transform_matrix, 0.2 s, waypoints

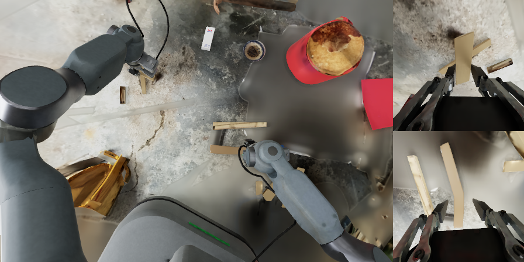R 355 -13 66, -1 1 -100, -88 -48 0, 62. L 454 536 71, 1 13 -99, -100 3 0, 33. Camera 295 184 1011, 5 2 -100, 47 -88 0
right matrix: 0.475 -0.880 -0.008 0.355 -0.880 -0.475 0.009 -0.013 -0.011 0.002 -1.000 0.066; gripper: 0.062
left matrix: -0.027 -1.000 0.007 0.454 -0.991 0.028 0.128 0.536 -0.128 -0.004 -0.992 0.071; gripper: 0.033

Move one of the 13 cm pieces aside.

right matrix: 0.476 -0.879 -0.004 0.356 -0.879 -0.476 0.006 -0.015 -0.008 0.001 -1.000 0.066; gripper: 0.063
left matrix: -0.027 -1.000 0.006 0.453 -0.991 0.027 0.131 0.538 -0.131 -0.002 -0.991 0.071; gripper: 0.000
